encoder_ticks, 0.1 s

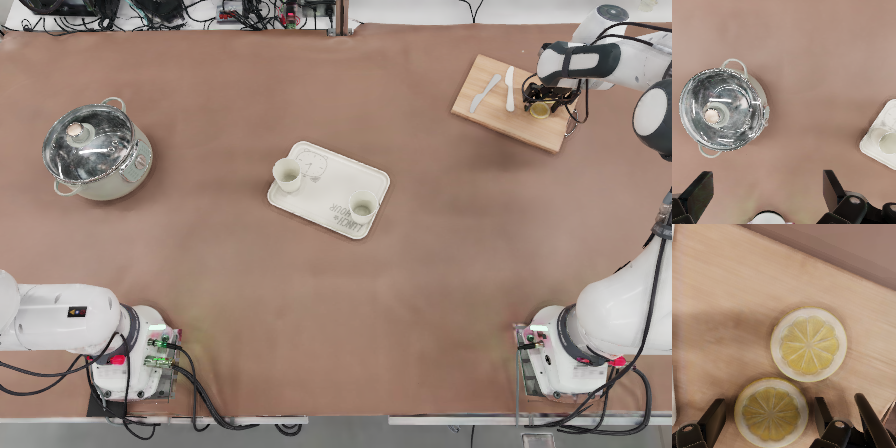R joints -6 39 -1 -100 1 140 -2, 661 -595 23, 0 0 -100, -6 -100 0, 73. L joints 1 -1 -5 -84 2 81 -9, 525 505 513, -5 4 -100, 9 -99 -4, 85. Camera -87 11 1048, 35 1 -94, 0 -100 -1
1985,2495,2038,912,2057,3641,2023,73,2055,2040,1987,1097,2069,2965,1946,85

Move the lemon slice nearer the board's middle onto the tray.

1985,2490,2038,908,2057,3639,2023,34,2055,2040,1987,1097,2069,2965,1946,85
